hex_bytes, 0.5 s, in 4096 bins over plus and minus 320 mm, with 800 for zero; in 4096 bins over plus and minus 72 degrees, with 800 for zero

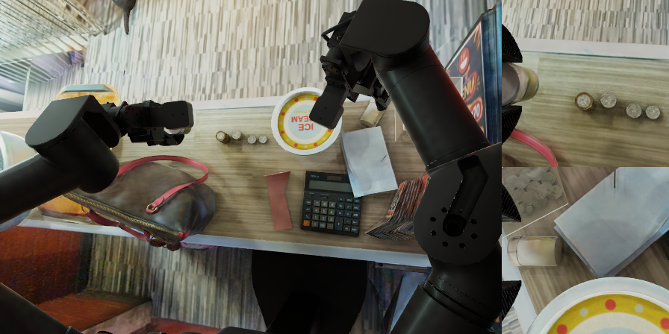R 53 737 247, 19 98 -8, -85 21 49, 56. L -402 656 203, -3 98 20, 3 20 -98, 42. Camera 844, -30 95 13, 95 30 0

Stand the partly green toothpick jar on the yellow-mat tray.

8008008008008008007974707747AC7B7777799A99
